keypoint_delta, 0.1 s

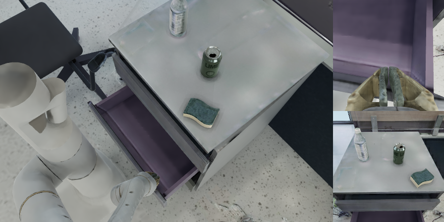R -47 1305 285, 36 84 40, 75 0 -67, 0. Camera 947, 0 91 42, 100 0 0

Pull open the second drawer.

R499500498500500500500500500
